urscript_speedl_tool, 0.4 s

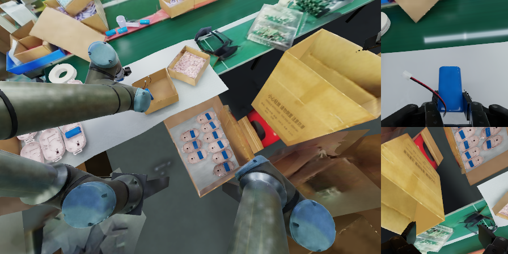R 390 210 238, 4 87 49, -100 -1 9, 88. L -396 559 469, -37 83 42, 87 15 46, 36. Camera 646, -3 95 32, 100 3 0

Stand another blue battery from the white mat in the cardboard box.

speedl(in_tool([0.000, 0.000, 0.000, 0.00, 0.00, 0.00]), a=5) # right
rq_move(0) # right
speedl(in_tool([0.012, 0.057, -0.128, 0.34, -0.32, 0.99]), a=5) # left
rq_move(255) # left
